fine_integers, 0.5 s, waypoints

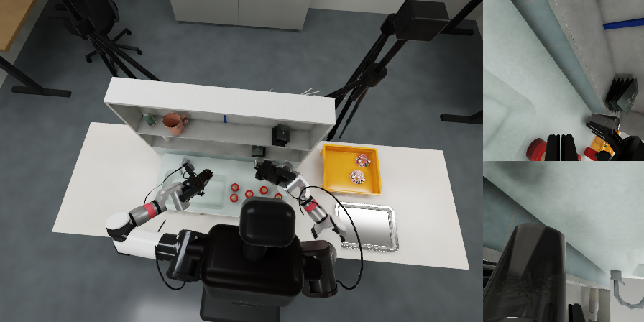R 432 -21 169, 45 62 -65, -86 50 -12, 7. L 367 239 199, 74 -28 -61, 46 -45 77, 0. Camera 66 49 1331, 32 2 -95, 8 -100 1
43167,-2060,16938,-12061,19698,4125,671,36686,23923,19862,20875,10770,7713,0

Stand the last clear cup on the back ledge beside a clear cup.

43254,-1498,12688,-11955,19750,4266,0,36678,23937,19834,20870,10767,7697,0
